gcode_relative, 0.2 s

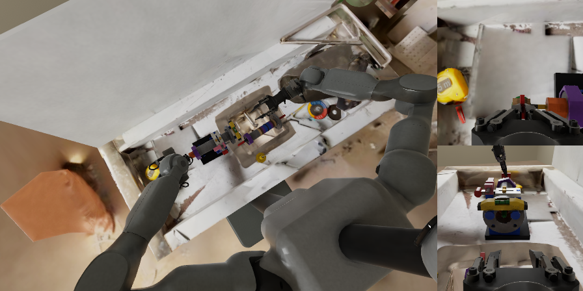R 452 -147 140, 3 88 -47, 100 -3 0, 46. L 446 288 138, 26 0 -97, -1 -100 -1, 7. Camera 264 182 1069, 16 -9 -98, -52 -85 0

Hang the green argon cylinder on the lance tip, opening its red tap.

T1 G91 G1 X0.0 Y0.0 Z0.0 A0.0 B0.0 C0.0 S46.0
T2 G91 G1 X0.1 Y0.5 Z-0.6 A0.0 B0.0 C0.0 S0.0
